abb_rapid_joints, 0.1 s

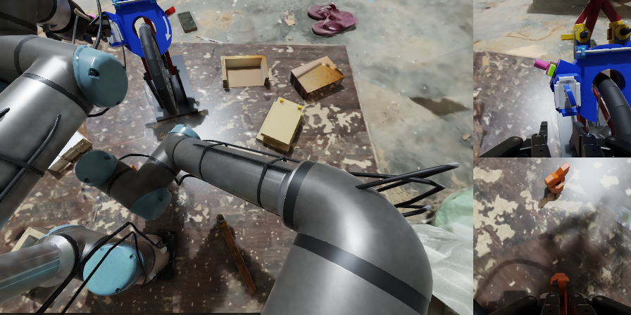R joints 149 -63 96 -122 -90 193, 210 295 79, 0 -1 -100, 71 -70 0, 9. L joints 74 -102 107 -129 -72 -202, 568 371 403, 59 15 -79, 21 -98 -3, 33. Camera 82 12 780, 36 -3 -93, -1 -100 2
T_ROB_R: MoveAbsJ [148.7,-63.1,95.6,-122.2,-90.1,193.3], vmax, fine, tool0;
T_ROB_R: g_MoveTo 8.6;
T_ROB_L: MoveAbsJ [74.5,-101.8,107.2,-129.3,-72.0,-201.8], vmax, fine, tool0;
T_ROB_L: g_MoveTo 33.1;

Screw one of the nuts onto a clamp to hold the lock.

T_ROB_R: MoveAbsJ [144.9,-65.7,96.8,-119.2,-90.5,176.8], vmax, fine, tool0;
T_ROB_R: g_MoveTo 0.0;
T_ROB_L: MoveAbsJ [78.1,-109.4,104.7,-107.3,-81.1,-194.6], vmax, fine, tool0;
T_ROB_L: g_MoveTo 33.7;
